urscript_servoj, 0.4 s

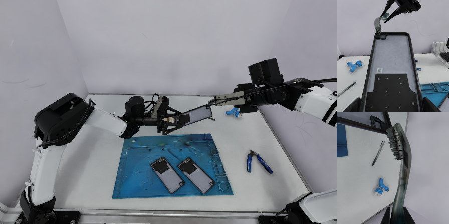R joints 26 77 72 -36 7 -80, 365 -248 265, 73 21 -65, 64 12 76, 15. L joints -39 123 69 53 50 4, 342 -35 175, 3 -100 -2, -100 -3 -6, 73. Camera -168 5 656, 76 1 -65, 2 -100 1
servoj([0.4490, 1.3477, 1.2641, -0.6242, 0.1228, -1.3913]) # right
rq_move(215) # right
servoj([-0.6773, 2.1510, 1.2002, 0.9279, 0.8650, 0.0672]) # left
rq_move(56) # left

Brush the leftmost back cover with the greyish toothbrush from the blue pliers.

servoj([0.1977, 1.4164, 1.4465, -0.5813, -0.3179, -1.4392]) # right
rq_move(255) # right
servoj([-0.7188, 2.3390, 1.3772, 1.2827, 0.6955, -0.1551]) # left
rq_move(86) # left
